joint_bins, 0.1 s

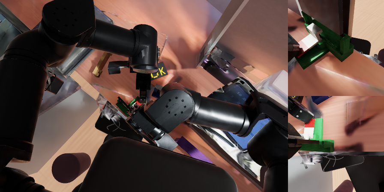R joints -53 -16 86 -110 60 -60 71, 222 81 111, 13 25 -96, -89 47 0, 7. L joints -80 16 -123 -76 -108 -53 51, 297 78 36, -62 -18 -76, 73 22 -65, 0. Camera 154 28 853, 19 6 -98, 31 -95 0

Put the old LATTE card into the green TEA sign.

128 128 128 128 128 128 128 0 128 128 128 128 128 128 128 0
